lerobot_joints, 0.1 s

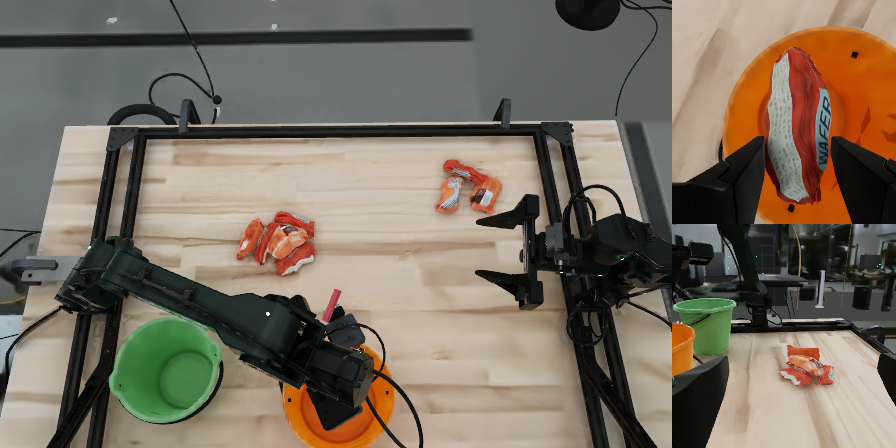R joints -2 0 2 -1 3 -3, 24 -217 205, 10 99 1, 99 -10 3, 80. L joints -23 121 123 -78 -10 -50, -157 29 200, 6 -29 -96, -89 -45 8, 33. Camera -288 21 1040, 39 0 -92, -1 -100 0
{"right_j1.pos": -2.4, "right_j2.pos": 0.0, "right_j3.pos": 1.7, "right_j4.pos": -0.9, "right_j5.pos": 3.2, "right_j6.pos": -2.7, "right_grip.pos": 100, "left_j1.pos": -23.0, "left_j2.pos": 121.5, "left_j3.pos": 123.2, "left_j4.pos": -78.4, "left_j5.pos": -10.0, "left_j6.pos": -50.2, "left_grip.pos": 41}

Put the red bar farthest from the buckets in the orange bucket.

{"right_j1.pos": -2.4, "right_j2.pos": 0.0, "right_j3.pos": 1.7, "right_j4.pos": -0.9, "right_j5.pos": 3.2, "right_j6.pos": -2.7, "right_grip.pos": 100, "left_j1.pos": -23.6, "left_j2.pos": 126.5, "left_j3.pos": 125.6, "left_j4.pos": -77.2, "left_j5.pos": -7.5, "left_j6.pos": -49.4, "left_grip.pos": 0}
